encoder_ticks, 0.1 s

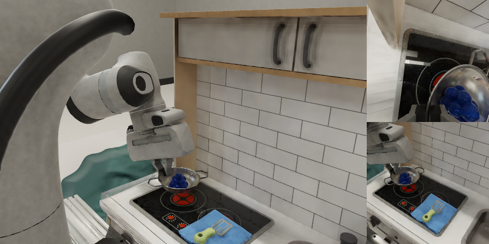R joints 80 37 -38 -145 19 161 64, 356 180 56, 3 -35 -94, 12 -93 35, 4. Camera -49 -335 398, 64 70 -32, 74 -67 0
2953,2474,1618,398,2268,3884,2776,4

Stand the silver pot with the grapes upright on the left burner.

2922,2484,1642,396,2269,3923,2740,0
